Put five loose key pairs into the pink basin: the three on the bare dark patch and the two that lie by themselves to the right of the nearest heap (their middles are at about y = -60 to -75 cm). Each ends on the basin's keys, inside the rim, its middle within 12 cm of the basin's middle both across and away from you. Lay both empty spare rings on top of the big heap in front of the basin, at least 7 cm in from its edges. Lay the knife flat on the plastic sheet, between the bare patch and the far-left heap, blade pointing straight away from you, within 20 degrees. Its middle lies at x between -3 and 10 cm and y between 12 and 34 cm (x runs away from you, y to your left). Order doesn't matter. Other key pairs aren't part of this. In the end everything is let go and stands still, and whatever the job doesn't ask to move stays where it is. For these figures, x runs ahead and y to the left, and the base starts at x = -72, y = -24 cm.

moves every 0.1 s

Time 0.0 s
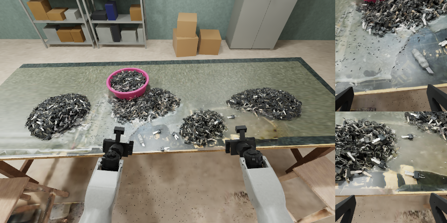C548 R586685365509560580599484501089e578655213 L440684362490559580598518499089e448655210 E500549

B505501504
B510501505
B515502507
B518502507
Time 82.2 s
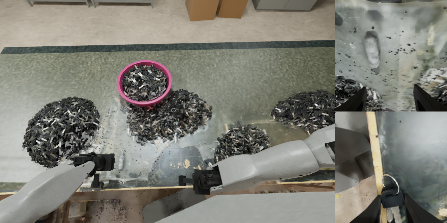C562 R536724270486599500505500600028e637615283 L432702295505597525400505502056e378594202 E480563

R499501499500500501485
R498486501
R498471503500500502490
R495463507499500507490
R497465519500500511490
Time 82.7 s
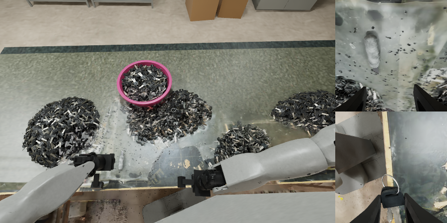C562 R532713268479598498504503600028e640612284 L432702295505597525400505502056e378594202 E480563

R498468524501500512490
R497467524501501512490e523476500
R498479513500501507490e514487497
R502494506
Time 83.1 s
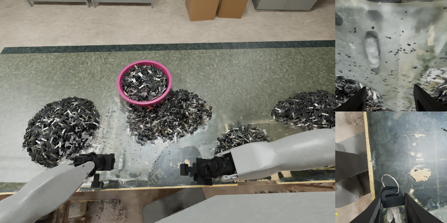C562 R530701278465594500505502600028e647604285 L432702295505597525400505502056e378594202 E480563

R506504495
R502503497
hold
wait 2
R493499513500503501490
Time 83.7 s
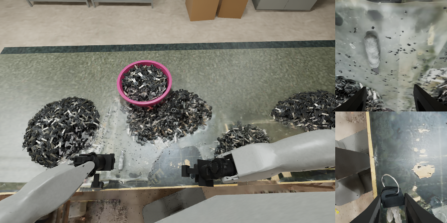C562 R532702276466594500505502600028e647603285 L432702295505597525400505502056e378594202 E480563

R486497526500507503490
R482495533501508504490
R482495534501508504490
R482496533500508503490
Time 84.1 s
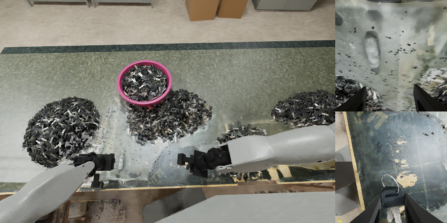C562 R526701287463593502516504599028e645605286 L432702295505597525400505502056e378594202 E480563

R482495533501508503490
R480494534501508504490
R481495533500508504490
R482496533500507503490
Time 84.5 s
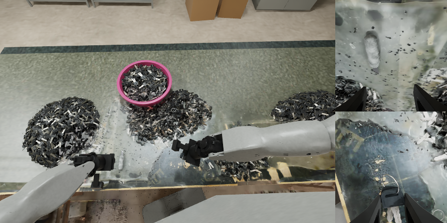C562 R520699300460591506526505596028e641607289 L432702295505597525400505502056e378594202 E480563

R482495534501507503490e487504512
R480494534501508503490e486504513
R480493536501508503490
R480493534500508503490
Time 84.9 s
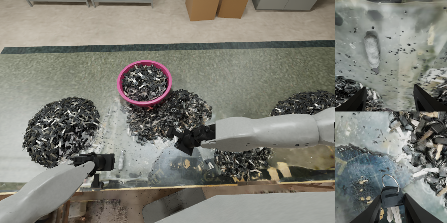C562 R513697313457590510536506593028e636609292 L432702295505597525400505502056e378594202 E480563

R480493535500508502490
R482494533500507502490
R481495533500507502490
R482495534500508502490
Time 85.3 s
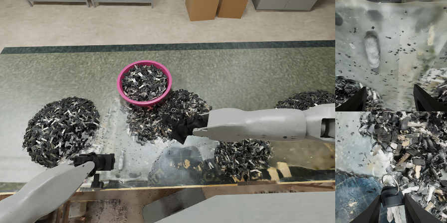C562 R507696324456589514544508589028e631611295 L432702295505597525400505502056e378594202 E480563

R482495533500508502490
R481494533500507502490e481503513
R481494533500508501490e479502515
R481492536501508501490
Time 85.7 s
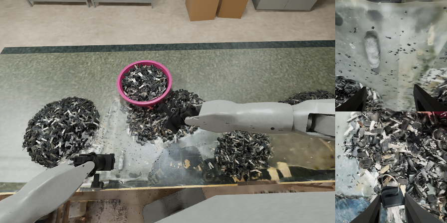C562 R500694338457588518555510583028e623613299 L432702295505597525400505502056e378594202 E480563

R479492535500507501490
R480494534499507500490
R481495533499507499490
R480495533499508498490
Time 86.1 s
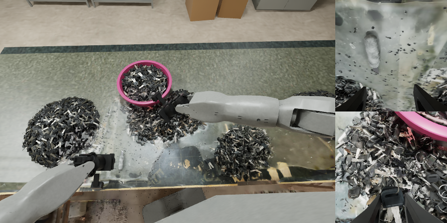C562 R494692351460589521563510577028e614615303 L432702295505597525400505502056e378594202 E480563

R480496534499508497490e469499518
R479496532499507497490e469495520
R479493536499507497490
R479493539499508496490
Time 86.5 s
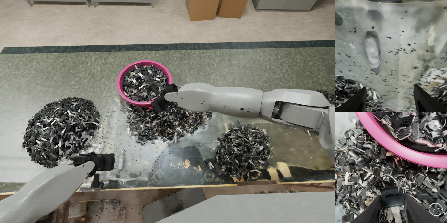C562 R488692363467592523572509569028e602615309 L432702295505597525400505502056e378594202 E480563

R480496534499507495490
R478497531499506495490e462492518
R479497532499507496490e460488519
R479493536500507496490
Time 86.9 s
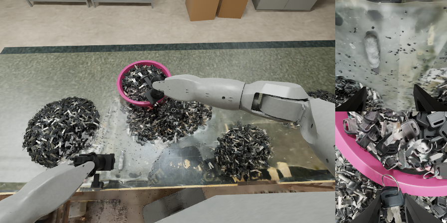C562 R482693375476594523579505562028e587613315 L432702295505597525400505502056e378594202 E480563

R480493538501508496490
R479498534500507496490
R480502527499506496490e457486512
R485500517500504498490e472485512
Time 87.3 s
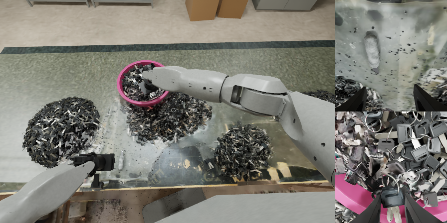C562 R476694387484596523584501554028e572610318 L432702295505597525400505502056e378594202 E480563

R489500517
R491502517501501500490
R498509516
R498506509
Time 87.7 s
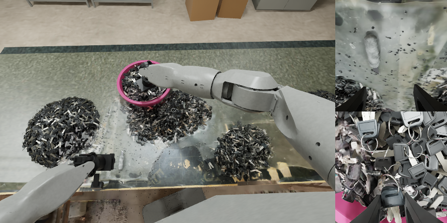C562 R474695393485596524585500552028e566607320 L432702295505597525400505502056e378594202 E480563

R495505504e490491506
R494505504e489490507
R495501509
R496499512
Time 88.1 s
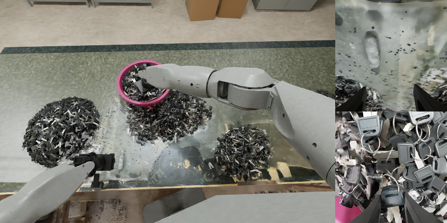C562 R473698393485596523585500553028e562605321 L432702295505597525400505502056e378594202 E480563

R497502509
R496505506
R496505503
R498503502501501500515e494495503
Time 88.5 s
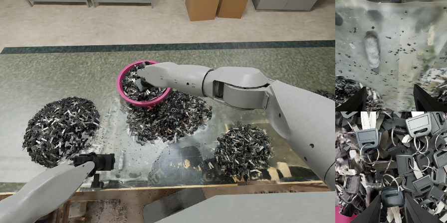C562 R471699395484596524585501553029e559604321 L432702295505597525400505502056e378594202 E480563

R500501502501501499515e498495504
R502500502500500499513
R501499503
R500499502
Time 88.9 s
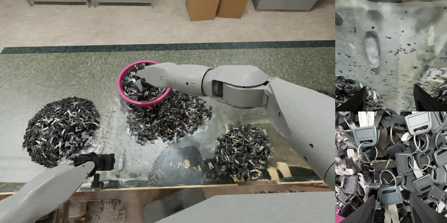C562 R472699395485596524585500552041e558603322 L432702295505597525400505502056e378594202 E480563

hold
hold
hold
hold
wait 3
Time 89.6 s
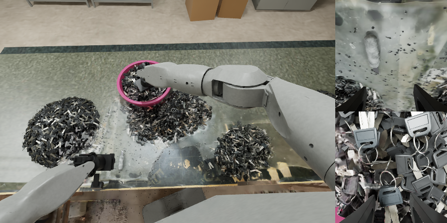C562 R471699395485596525585500552041e560603322 L432702295505597525400505502056e378594202 E480563

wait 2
R504484496502500504500
R507467492504500507500
R518471483505496509540e566496509
R536487482507494507540e571497505
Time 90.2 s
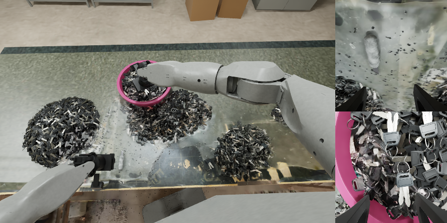C562 R469688390475593528583505556065e572602324 L432702295505597525400505502056e378594202 E480563

R540499480506493505535e565499500
R538508471504490502516e556500497
R533510469502488500507
R530508472502488499500
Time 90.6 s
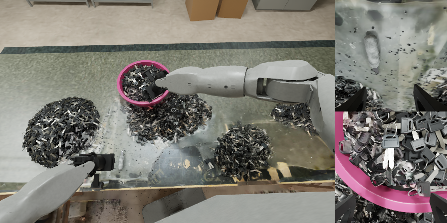C562 R483690380469590529574503567089e592600323 L432702295505597525400505502056e378594202 E480563

R527505473503488499500
R527505473504488499500
R529506473503488499500e537503488
R532506475503488499500e537504486
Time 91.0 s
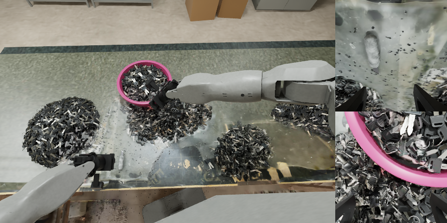C562 R490690369464589528560499580089e604599321 L432702295505597525400505502056e378594202 E480563

R532507473503488498500
R533513467502488497500
R529509470502488497500e530501487
R528505473502488497500e529502485
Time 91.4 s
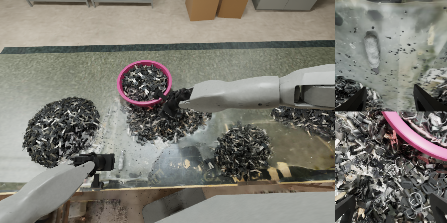C562 R500693357462589525545494589089e615598317 L432702295505597525400505502056e378594202 E480563

R529507472502489497500
R531510469501488496500
R531509470501488496500
R529505473502488496500e526500484
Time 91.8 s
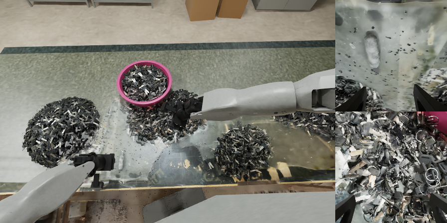C562 R511696344463591519528491596089e625596313 L432702295505597525400505502056e378594202 E480563

R527502476502488496500e526503482
R528505473502488496500
R533513463499488495500
R532511466500488494500
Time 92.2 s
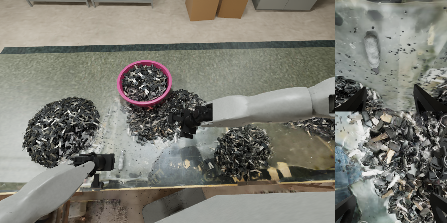C562 R521698333466593514510488599089e633595308 L432702295505597525400505502056e378594202 E480563

R528504474502488495500e522500483
R523500479502488496500e521502481
R526504474501488495500
R535513461498488492500
